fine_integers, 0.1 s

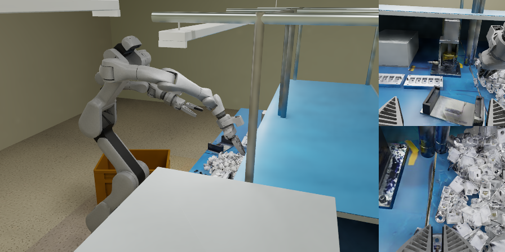R 669 85 49, 54 0 -84, 5 -100 3, 13. L 337 260 199, 93 0 -36, 1 -100 2, 119. Camera 993 -1658 848, -33 88 -34, 94 35 0
66882,8535,4926,30021,820,8817,1262,33655,26015,19935,25776,350,17695,11913

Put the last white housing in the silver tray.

67106,8458,7861,30028,803,9034,0,33655,26016,19935,25776,350,17695,11913
